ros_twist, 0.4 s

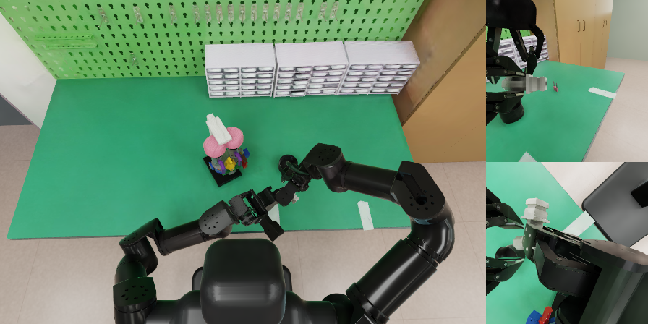R 451 -179 224, 15 12 -98, 62 76 19, 42. L 411 -157 228, 46 -74 -50, -26 42 -87, 21. Camera 28 -7 1248, 45 0 -89, 0 -100 0

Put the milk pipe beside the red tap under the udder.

right_twist: {linear: {x: 0.002, y: 0.001, z: -0.012}, angular: {x: 0.01, y: 0.01, z: 0.00}}
right_gripper: {position: 0.008}
left_twist: {linear: {x: 0.000, y: 0.000, z: 0.000}, angular: {x: 0.00, y: 0.00, z: 0.00}}
left_gripper: {position: 0.008}
